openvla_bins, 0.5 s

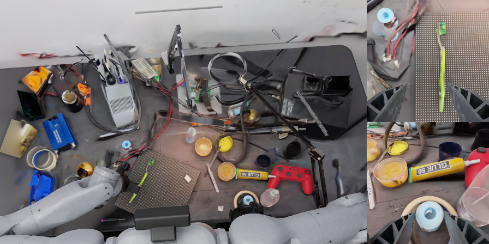R 238 291 1263, 10 -39 91, 99 12 -6, 35. L -205 222 1257, 12 13 98, 92 36 -16, 54. Camera 1335, 0 -39 -92

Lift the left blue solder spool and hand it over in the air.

129 128 141 128 128 128 0 115 79 148 148 130 115 175
